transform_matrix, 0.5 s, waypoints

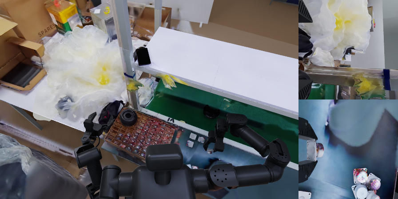R 252 -362 84, -19 1 -98, 27 96 -4, 44. L 485 337 250, 93 -26 -26, -28 -96 -3, 108. Camera -156 47 1299, 57 -1 -82, -5 -100 -2
right matrix: -0.943 0.269 -0.194 0.252 0.272 0.962 0.013 -0.362 0.190 -0.041 -0.981 0.084; gripper: 0.044
left matrix: 0.241 -0.277 0.930 0.485 -0.098 -0.961 -0.260 0.337 0.966 -0.028 -0.258 0.250; gripper: 0.108

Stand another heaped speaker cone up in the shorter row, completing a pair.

right matrix: -0.997 -0.078 0.019 0.263 -0.075 0.993 0.094 -0.347 -0.026 0.092 -0.995 0.072; gripper: 0.033
